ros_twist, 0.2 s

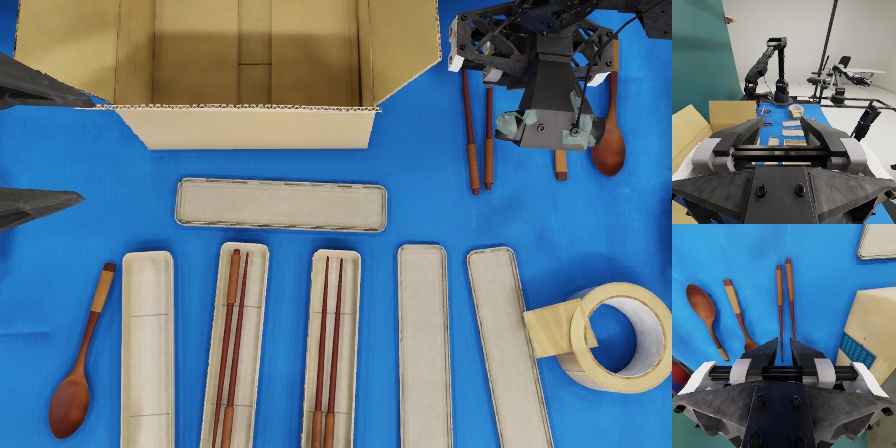R 162 -177 62, 3 6 -100, 6 100 6, 15. L -3 180 298, -1 -100 -1, -100 1 3, 61. Camera -135 12 681, 21 -2 -98, 1 -100 2

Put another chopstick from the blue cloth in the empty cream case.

right_twist: {linear: {x: 0.003, y: -0.002, z: -0.103}, angular: {x: -0.14, y: 0.07, z: 0.01}}
right_gripper: {position: 0.016}
left_twist: {linear: {x: 0.000, y: 0.000, z: 0.000}, angular: {x: 0.00, y: 0.00, z: 0.00}}
left_gripper: {position: 0.061}
